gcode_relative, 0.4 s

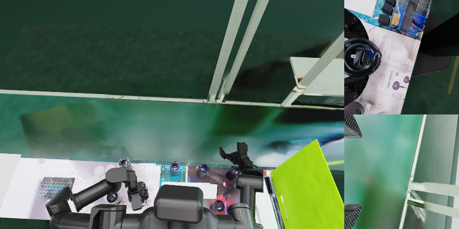R 477 -336 206, 79 22 -58, 29 -96 2, 105. L 162 207 128, -25 -6 -97, -25 97 0, 59. Camera -4 28 1489, 48 -1 -88, 1 -100 1

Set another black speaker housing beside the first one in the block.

T2 G91 G1 X1.1 Y1.0 Z-1.7 A0.1 B0.0 C0.1 S55.4
